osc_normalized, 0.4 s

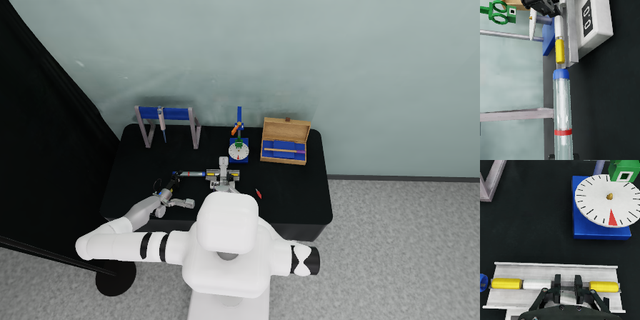R 472 75 61, 76 5 -65, 6 -100 0, 18. L 452 314 53, 92 -27 -29, -31 -1 -95, 24. Camera -157 -39 1333, 49 3 -87, 8 -100 1

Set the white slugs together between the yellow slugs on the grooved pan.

[-0.011, 0.010, 0.010, -0.007, 0.004, 0.002, -0.26, 0.000, 0.000, 0.000, 0.000, 0.000, 0.000, 0.86]
